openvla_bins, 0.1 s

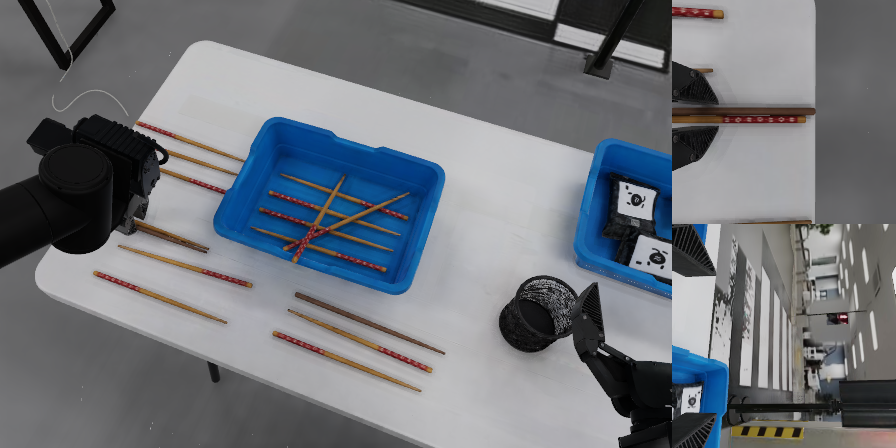R 354 65 655, 11 -86 50, 99 12 -1, 107. L -338 -7 921, -24 37 90, 36 -83 43, 22. Camera 835, 0 -46 -89

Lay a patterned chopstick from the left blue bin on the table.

128 128 128 128 128 128 255 128 128 128 128 128 128 70
